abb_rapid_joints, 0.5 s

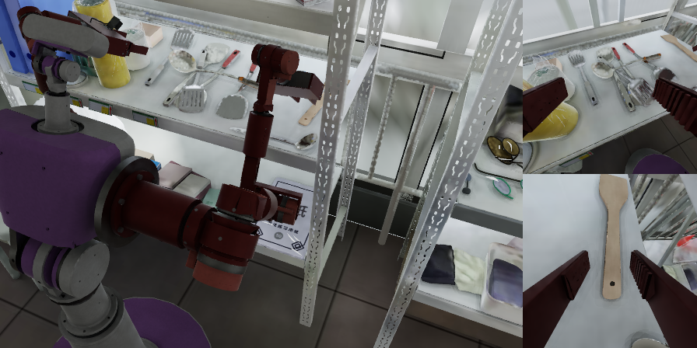R joints -27 97 87 -112 -21 113 -8, 713 -297 61, 60 -22 -77, -10 -97 20, 45. L joints 1 99 -57 -120 -14 126 -29, 578 179 204, 78 -26 -57, -35 -94 -5, 92. Base. Head 0 46. Camera -343 -620 867, 64 28 -71, 40 -92 0
T_ROB_R: MoveAbsJ [-27.4,96.9,86.9,-111.6,-21.3,112.9,-7.8], vmax, fine, tool0;
T_ROB_R: g_MoveTo 45.0;
T_ROB_L: MoveAbsJ [0.6,99.2,-57.4,-119.8,-14.3,126.0,-28.7], vmax, fine, tool0;
T_ROB_L: g_MoveTo 92.0;
Set_base [0.0,0.0,0.0];
Set_head [0.0,45.7];

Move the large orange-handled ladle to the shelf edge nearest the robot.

T_ROB_R: MoveAbsJ [-23.5,96.9,87.6,-102.3,-13.0,111.5,-18.8], vmax, fine, tool0;
Set_head [0.0,45.6];
